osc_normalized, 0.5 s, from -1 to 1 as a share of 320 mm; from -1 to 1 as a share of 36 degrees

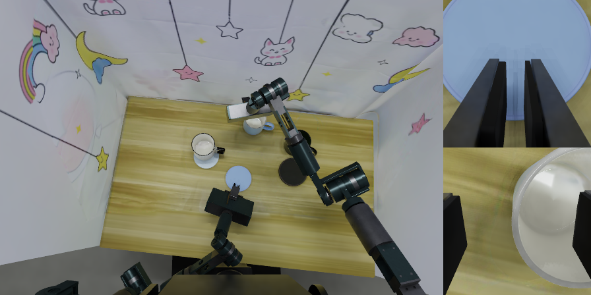R 588 -68 122, 18 3 -98, 18 -98 1, 45. L 338 -29 34, 61 -22 -76, -34 -94 -1, 7. Camera 224 25 1170, 23 0 -97, -1 -100 0

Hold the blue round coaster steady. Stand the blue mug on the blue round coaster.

[0.009, 0.002, -0.026, 0.000, 0.000, 0.000, -0.14, 0.004, 0.009, -0.011, 0.000, 0.000, 0.000, 0.83]
